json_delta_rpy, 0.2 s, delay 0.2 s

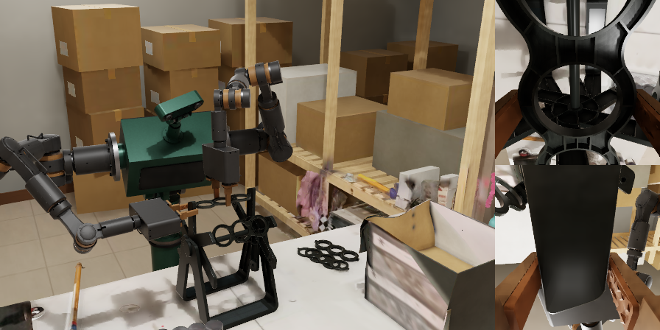R 617 -52 323, -18 98 0, -98 -18 5, 33. L 601 45 332, 13 -2 -99, 98 17 12, 59. Base. Head 19 44. Camera 1905 -374 932, -88 33 -34, 35 94 0

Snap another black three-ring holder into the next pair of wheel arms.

{"right": {"position": {"x": -0.1, "y": 0.4, "z": -0.1}, "rotation": {"roll": -0.2, "pitch": 0.4, "yaw": 0.0}, "grip": 0.85}, "left": {"position": {"x": -1.2, "y": 0.9, "z": -3.1}, "rotation": {"roll": 0.2, "pitch": 0.2, "yaw": 0.1}, "grip": 1.00}}
